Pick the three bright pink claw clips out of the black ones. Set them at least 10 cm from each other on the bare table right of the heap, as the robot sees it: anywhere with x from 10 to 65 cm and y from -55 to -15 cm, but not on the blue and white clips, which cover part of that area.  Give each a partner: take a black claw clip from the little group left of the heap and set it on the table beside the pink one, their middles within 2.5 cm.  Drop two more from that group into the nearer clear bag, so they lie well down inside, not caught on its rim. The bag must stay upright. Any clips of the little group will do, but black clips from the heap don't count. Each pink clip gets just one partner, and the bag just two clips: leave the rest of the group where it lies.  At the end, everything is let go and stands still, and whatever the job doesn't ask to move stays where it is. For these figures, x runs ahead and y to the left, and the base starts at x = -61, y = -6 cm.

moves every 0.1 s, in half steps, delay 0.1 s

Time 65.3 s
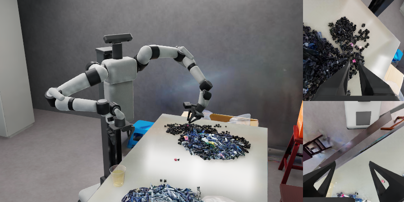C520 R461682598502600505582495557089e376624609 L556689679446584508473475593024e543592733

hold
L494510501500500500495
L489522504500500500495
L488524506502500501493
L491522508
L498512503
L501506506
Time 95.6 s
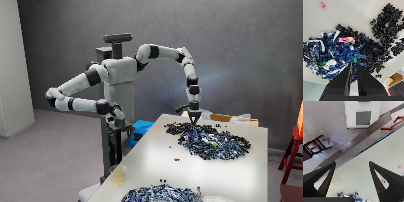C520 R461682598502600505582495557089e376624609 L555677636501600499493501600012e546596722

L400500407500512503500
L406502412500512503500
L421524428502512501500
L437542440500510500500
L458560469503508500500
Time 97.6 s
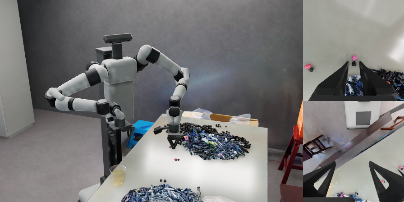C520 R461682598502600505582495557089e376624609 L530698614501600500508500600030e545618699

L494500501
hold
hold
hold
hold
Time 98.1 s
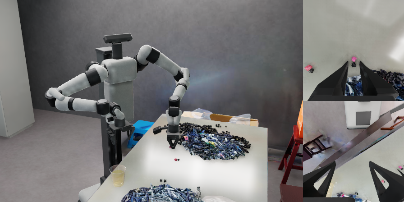C520 R461682598502600505582495557089e376624609 L529699614501600500509500600030e545618700

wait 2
L500484500496486505495
L500470500494474508495
L500438503493464512495
L511416508493456512500
L520406547489450514500
L530410583489446514500
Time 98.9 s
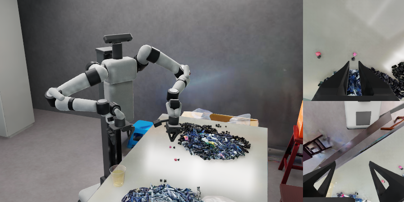C520 R460682598502600505582495556089e376624609 L527682615490599491477507597024e546612709

L547452625492442514500
L550492644494442515500
L546512659497442518500
L547510657497442518500
L549502649492444514500
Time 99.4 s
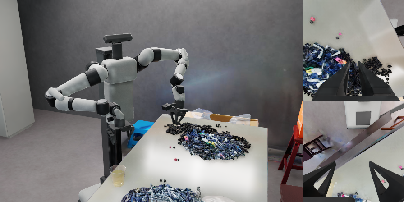C520 R460682598502600505582495556089e376624609 L535676647483595475433507574024e541590736

L549502649492442514500
L540516627494446515500
L545526606493448510500e448462529
L529544562494464508500e484506515
L519548522494478505500
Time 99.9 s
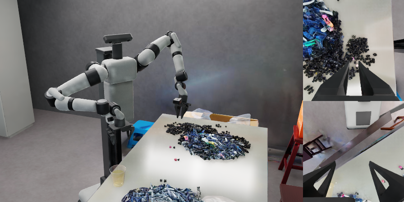C520 R460682598502600505582495557089e376624609 L543684679484592465407499537024e528571746

L512532484490494500500
L498530496
L502516501
L503506500
hold
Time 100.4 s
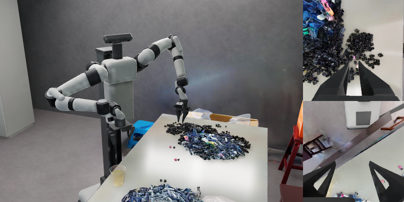C520 R461682598502600505582495557089e376624609 L544689677485591460406500535024e530575746

hold
hold
hold
hold
hold
hold
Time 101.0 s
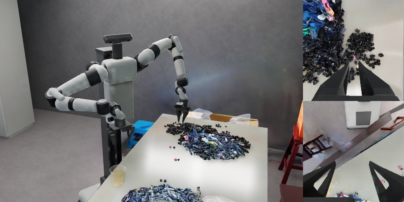C520 R461682598502600505582495557089e376624609 L544689677485590460406500535024e530576746

L502502497
L506506495
L510510490
L514514488
L510516490
L504520495
L500518500
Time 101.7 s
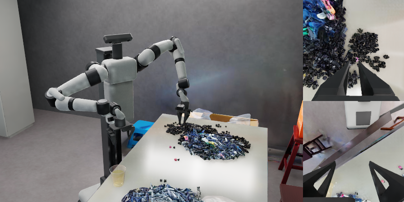C520 R461682598502600505582495557089e376624609 L546693675485590460406500535024e533579745

L501514498
L504510498
L504508498
L504502498501500498494
L503500500501500498494
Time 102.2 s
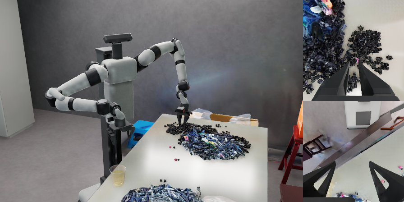C520 R461682598502600505582495557089e376624609 L546696675485590460406500534021e534581744

L501498498500500500489
L498500499502500501491
L498500499502500501492
L498500499500500500495
L500500500500500500495
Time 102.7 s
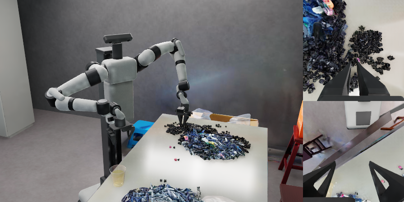C520 R461682598502600505582495557089e376624609 L546696675486590460406501534015e534581744

L500500500502500501504
hold
hold
hold
hold
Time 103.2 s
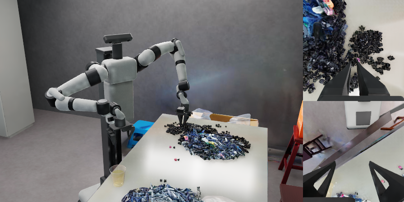C520 R461682598502600505582495557089e376624609 L546696675486591460406501534015e534581744

L500490500
L500482500
L500476500
L500472497
L499480492
L496486485
L494496481
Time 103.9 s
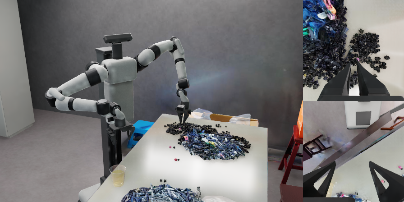C520 R461682598502600505582495557089e376624609 L546692674486591461406500534015e533579744

L496500479
L495508486
L499514494
L501516498
L504516501
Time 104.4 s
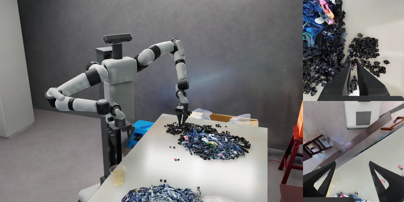C520 R461682598502600505582495557089e376624609 L544694671484591461406499535015e535581744

L504508498498498499514
L504504501498498499509
L504500501498500499506
L504500501
L504498501
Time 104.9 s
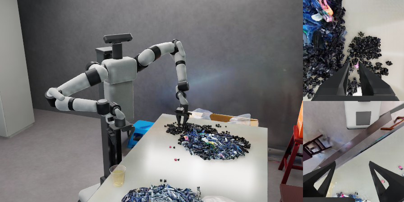C520 R461682598502600505582495557089e376624609 L544695671485591461406499534025e535582743

hold
L503490502493498502500
L503482502488498503500
L500476517484496505500
L491476528481494508500
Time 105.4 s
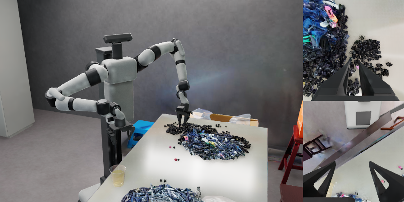C520 R461682598502600505582495557089e376624609 L545692670484586452406502535025e534581744

L490486530484494508500
L494498525488494506500
L495502514495496504500
L497502508
hold
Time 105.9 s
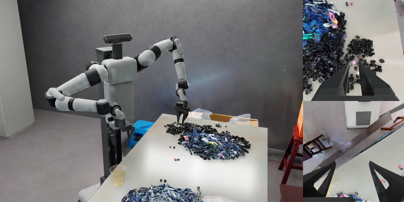C520 R461682598502600505582495557089e376624609 L543690674481581444405500532025e531578745

hold
L500500500500484500494
L500502500500468500494
L495504496500454503495
L498504493500446503500
L496512495502466501500
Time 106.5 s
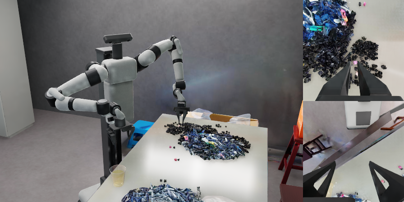C520 R461682598502600505582495557089e376624609 L545690674500580441400501501017e531578746

L492520497502490501500
L494522498
L498522503
L499514502
L498506499
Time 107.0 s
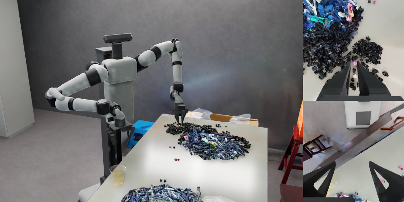C520 R461682598502600505582495557089e376624609 L544695674502581441400500496017e533581745

hold
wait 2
L500504497
L500508497
L500510497
L501510498
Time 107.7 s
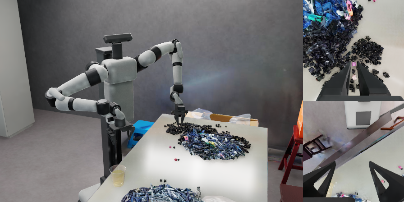C520 R461682598502600505582495557089e376624609 L543696673502581441400499496017e534582745

L501508498
L501506498
L502504501
L502504501
L502504501
L502504501
L502504501
L502504501
L502504501
L502504501
L502504501500502500495
L500504503500500500495
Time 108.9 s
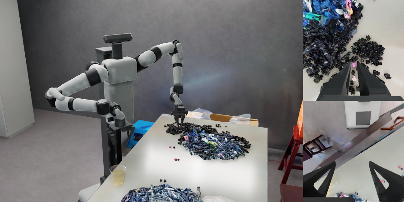C520 R461682598502600505582495557089e376624609 L544697673502581441400500496015e534583744

L499504502500500500494
L496504502500500500495
L498504503500500500495
L497502500502500501495
L497502500502500501506
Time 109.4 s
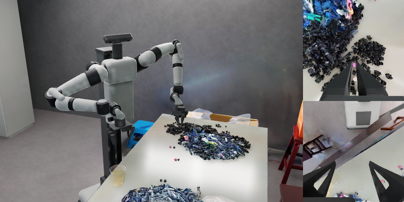C520 R461682598502600505582495557089e376624609 L544697673503580441400501496012e534583744

L497494500
L497486500
L497488500
L498490499
L497496500
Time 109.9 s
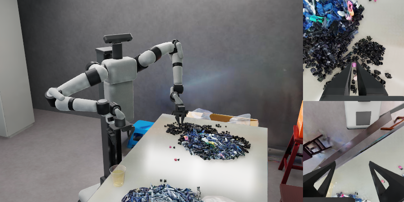C520 R461682598502600505582495557089e376624609 L544695673503581441400502496012e534582745

L496498499
L496498499
L496498499
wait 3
L498488499
L498476499
L501468498
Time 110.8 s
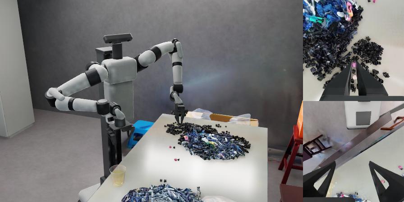C520 R461682598502600505582495557089e376624609 L544693673503581441400501496012e533581745

L503468500
L499476494
L497480488
L497490490
L502496494
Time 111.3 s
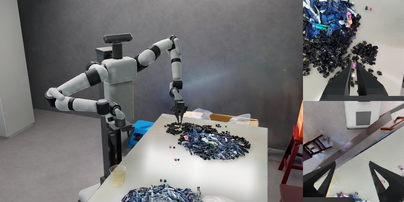C520 R461682598502600505582495557089e376624609 L542688671502581441400500497012e530577746

L506500499
L504500501
L504500501
L506500499
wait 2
L503504502
L504508505
L507516508
L507522508
L503528500
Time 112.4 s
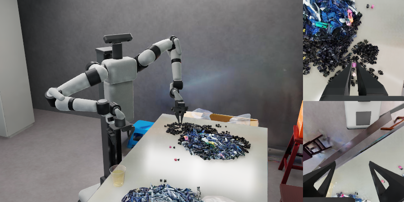C520 R461682598502600505582495557089e376624609 L544691673502581442400500496012e531578746

L501528496
L501524496
L501520496
L504512495
L502508494
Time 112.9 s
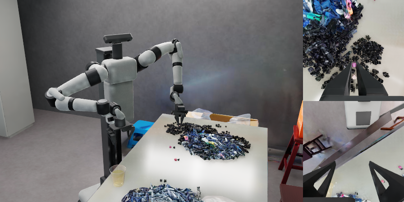C520 R461682598502600505582495557089e376624609 L543696673501582442400499496012e534582745

L504502495497502498514
L504500498497502498505
hold
hold
hold
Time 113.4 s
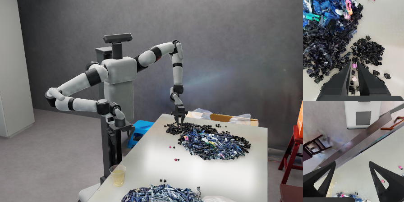C520 R461682598502600505582495557089e376624609 L543696673502581441400500497017e534583744

hold
hold
L502500501
L500498503
L499500504
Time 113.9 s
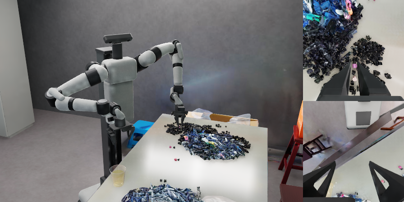C520 R461682598502600505582495557089e376624609 L544697673502581441400500497017e534583744

L498502503
L498504503
L498506503
L499506504
L501506506
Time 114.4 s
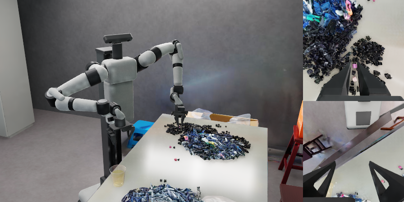C520 R461682598502600505582495557089e376624609 L544696673502580440400500497017e534583744

L501506506
L501504506
L501504506
L501504506
L501504506
L501504506
L499502504502498501495
L498502503502498501495
L496502502502500501494
L498500499502500501495
L499500502502498501495
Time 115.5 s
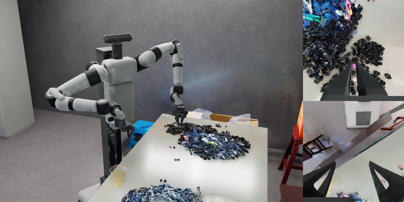C520 R461682598502600505582495557089e376624609 L543697673502580440400500497011e534583744

L499500502502498501495
L499500502502500501495
L497498500502500501506
L498494499
L500496497
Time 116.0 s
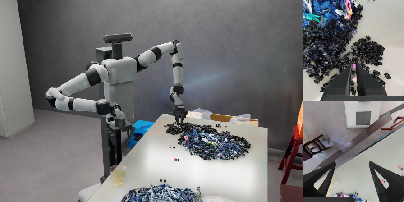C520 R461682598502600505582495557089e376624609 L543697673502581441400500497011e534583744

L500498493
L500500493
L501502496
L501500496498500499514
L499498494498500499506
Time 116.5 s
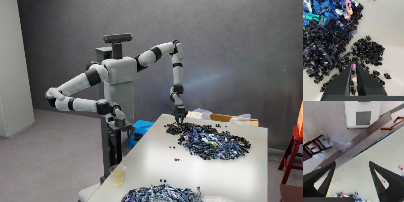C520 R461682598502600505582495557089e376624609 L543697673502581441400500497012e534583744

L502498494
L501500496
L501498496
L501498496
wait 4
L500496500
L500492503
L500490510493500500500
L499488514484500501500
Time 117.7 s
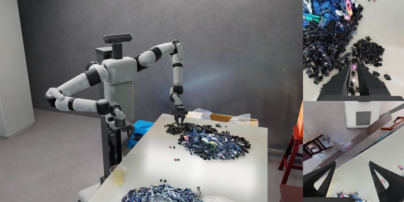C520 R461682598502600505582495557089e376624609 L544695671503579439400501497017e534583744

L497496518490500500500
L494510525
L495508514
L496510509
L496510509
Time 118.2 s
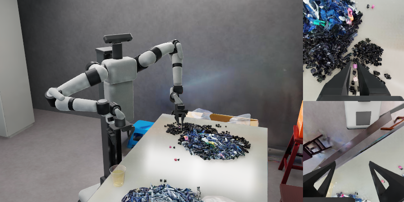C520 R461682598502600505582495557089e376624609 L544695673503576435400501496017e534583745

L495508506
L495508506
L495506506
L497504508
L498504506
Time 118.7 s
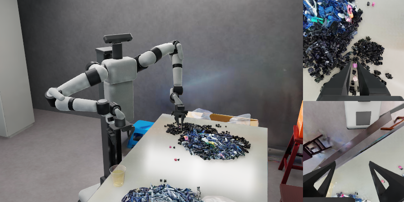C520 R461682598502600505582495557089e376624609 L544696673503576435400501497017e534584744

L498504506
L497504508
L497504510
L500502507
L498502506
L496502505
L498502503
L498502503
L498502503
L498502503
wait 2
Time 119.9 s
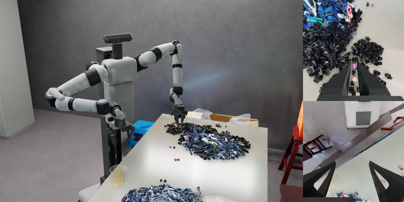C520 R461682598502600505582495557089e376624609 L543696673502576435400500497017e534584744

hold
L499500502500500500495
L499500502500500500495
hold
L502496497
L503496500
L502496501
L500498503
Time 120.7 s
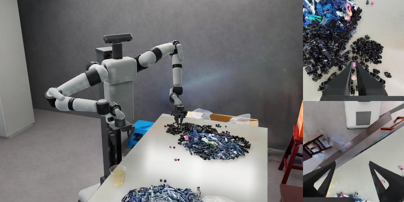C520 R461682598502600505582495557089e376624609 L543697674502576435400500497011e534584744

L500498503
hold
hold
L501498496
L501498496
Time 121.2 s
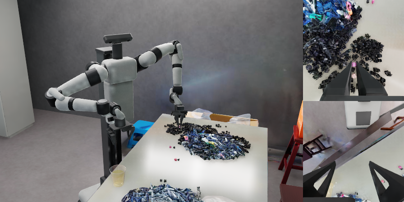C520 R461682598502600505582495557089e376624609 L543697675502576435400500497011e534584745

hold
L501498498500500500495
L500500500500500500495
L500500500500500500495
L500500500500500500495
L500494500500500500495
L500488500500500500506
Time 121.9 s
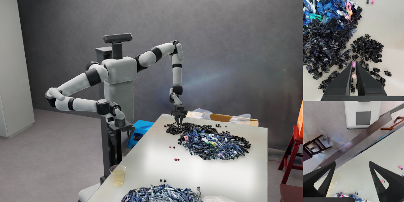C520 R461682598502600505582495557089e376624609 L543697675503576435400500497010e534583745

L500476500
L500464497
L498474496
L499492502
L496502502
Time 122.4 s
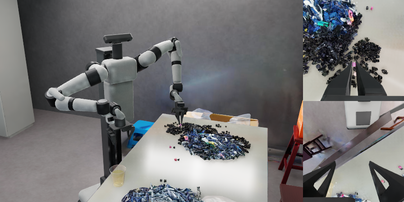C520 R461682598502600505582495557089e376624609 L544692675504576435400502497010e532579746

hold
hold
hold
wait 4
L500488500502514497500
L500478500505526494500
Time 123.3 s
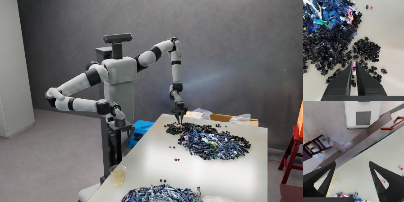C520 R461682598502600505582495557089e376624609 L542692676501577436400500499010e530578746

L501452496506536489500
L501434488506542485500
L478426463506550482500
L458432446509556482500
L433456422509562482500
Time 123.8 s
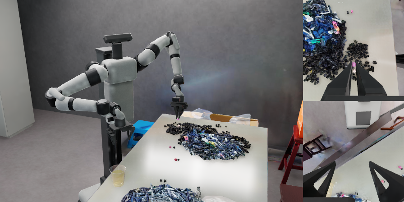C520 R461682598502600505582495557089e376624609 L536679671485582446408508538010e527572747

L425480413510562480500
L415496411508562483500
L413496409508562486500
L423496417508558486500
L427492415504558485500
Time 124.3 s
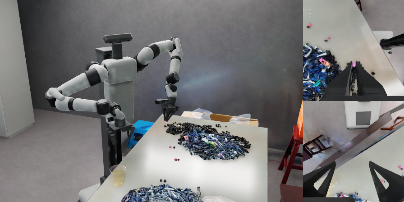C520 R461682598502600505582495557089e376624609 L516677651474591467442513580010e536582740

L435504426505554486500e545554414
L438514433507552488500e536544399
L463526442505550484500
L473536447502548484500
L476554475506544489500
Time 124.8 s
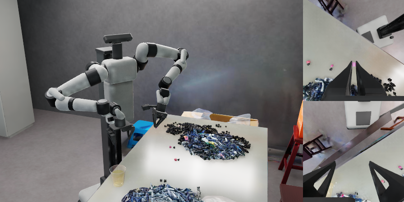C520 R461682598502600505582495557089e376624609 L503683637474595485483511598010e545595721

L485554486507542490500
L494546491506540492500e502516451
L498542493504538491500e501512456
L502530494503534490500
L502524491504532491500
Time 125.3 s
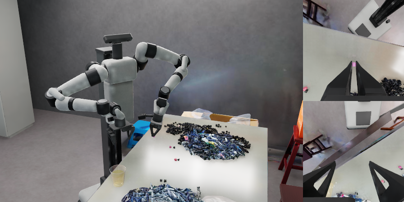C520 R461682598502600505582495557089e376624609 L501694636479598499516505599010e546601710

L501518498506530492500
L504512495503528492500
L504504495501518496519
L504502495500506497519
L504500498498502499513
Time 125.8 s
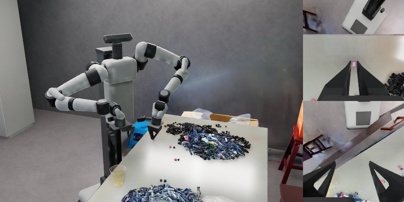C520 R461682598502600505582495557089e376624609 L501697636483598505533500594027e545603705

L504500498
L504500498
L502500497
hold
hold
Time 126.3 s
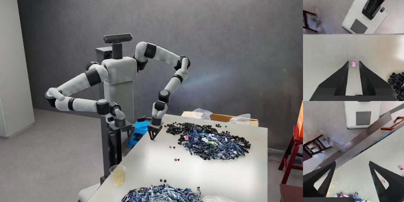C520 R461682598502600505582495557089e376624609 L501697636484599505534501594028e545603705

hold
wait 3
L500488500501494498500
L500474500501488498500
L501442498500482497500
L506420502501480496500
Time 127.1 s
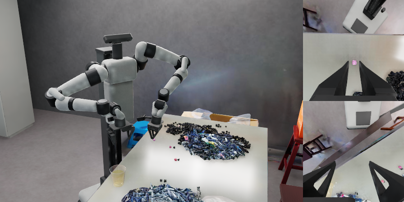C520 R461682598502600505582495557089e376624609 L501692636484599505528500596028e545599708

L544410515499478494500
L578412523499474494500
L616446542502470494500
L627476551502472494500
L628496556501474496500
